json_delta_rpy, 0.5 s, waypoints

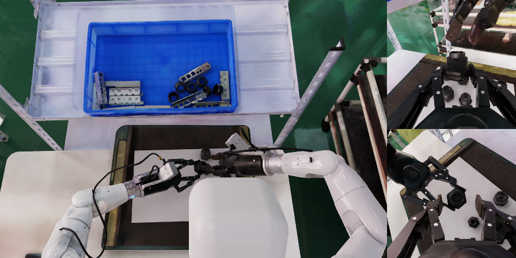R 470 -25 267, 21 76 -62, 78 -51 -36, 54. L 465 5 221, 40 -87 -30, -91 -40 -5, 41. Camera 69 30 1441, 41 0 -91, 0 -100 0

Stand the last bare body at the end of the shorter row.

{"right": {"position": {"x": -0.7, "y": 15.9, "z": -20.2}, "rotation": {"roll": 0.3, "pitch": 0.5, "yaw": 0.6}, "grip": 0.58}, "left": {"position": {"x": -0.1, "y": -0.1, "z": 0.0}, "grip": 0.00}}
